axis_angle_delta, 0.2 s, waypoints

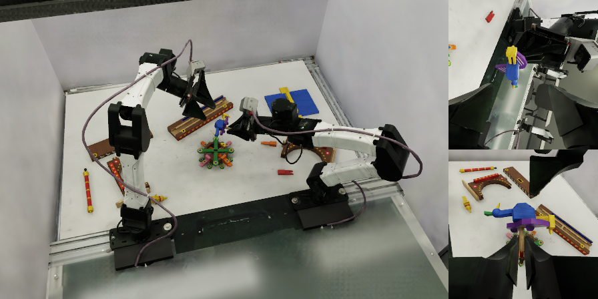R 194 -38 233, 44 88 -17, 89 -41 22, 6. L 242 27 289, -31 -85 -42, -36 -30 88, 85. Camera -595 162 1148, 61 -14 -78, -22 -98 0

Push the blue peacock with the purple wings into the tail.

right position: 0.2 0.2 2.4; rotation: 0.85 -0.52 -0.08 5.8; gripper: 0.0
left position: -0.8 -0.8 0.2; rotation: -0.46 -0.89 0.02 1.0; gripper: 8.5
